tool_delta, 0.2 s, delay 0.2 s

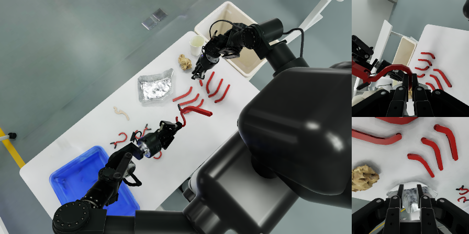R 90 993 486, -41 91 -10, -12 -16 -98, 25. L 9 798 183, 70 43 57, -5 82 -56, 8. Camera 1121, 0 96 26, 100 0 0

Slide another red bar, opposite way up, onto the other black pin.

R535533527493506468501 L502498490509505503492
